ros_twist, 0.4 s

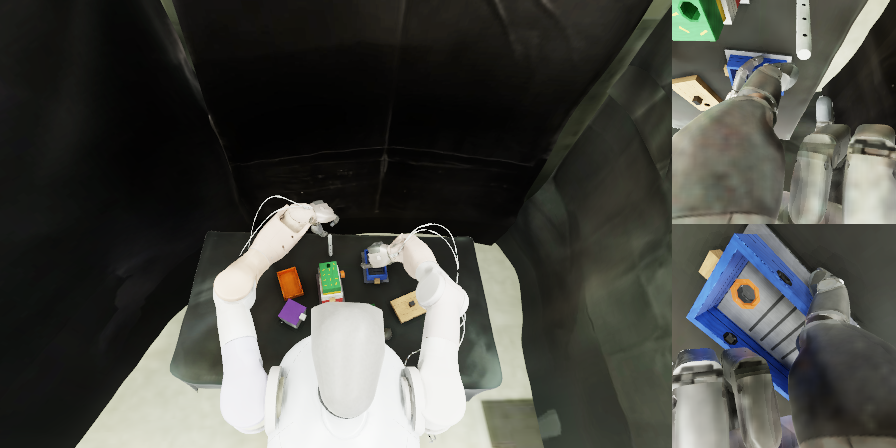R 585 -152 34, 51 1 -86, 3 -100 0, 90, tips -61 -46 200, -60 -154 199, -22 -78 97, -3 -80 91, 16 -85 80. L 630 47 209, 13 -8 -99, 80 -58 15, 32, tips -45 76 196, -43 116 196, -25 78 97, -3 80 93, 15 86 83. Camera -113 10 1352, 56 0 -83, 0 -100 -1

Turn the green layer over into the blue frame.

right_twist: {linear: {x: 0.002, y: 0.003, z: 0.026}, angular: {x: 0.00, y: 0.01, z: 0.00}}
right_gripper: {position: 0.095}
right_thumb: {thumb_x: -0.001, thumb_y: 0.003, thumb_z: -0.001}
right_index: {index_x: -0.002, index_y: -0.004, index_z: -0.001}
right_middle: {middle_x: 0.000, middle_y: 0.000, middle_z: 0.000}
right_ring: {ring_x: 0.000, ring_y: 0.000, ring_z: 0.000}
right_little: {little_x: 0.000, little_y: 0.000, little_z: 0.000}
left_twist: {linear: {x: 0.000, y: 0.000, z: 0.000}, angular: {x: 0.00, y: 0.00, z: 0.00}}
left_gripper: {position: 0.033}
left_thumb: {thumb_x: 0.000, thumb_y: 0.000, thumb_z: 0.000}
left_index: {index_x: 0.000, index_y: 0.000, index_z: 0.000}
left_middle: {middle_x: 0.000, middle_y: 0.000, middle_z: 0.000}
left_ring: {ring_x: 0.000, ring_y: 0.000, ring_z: 0.000}
left_little: {little_x: 0.000, little_y: 0.000, little_z: 0.000}
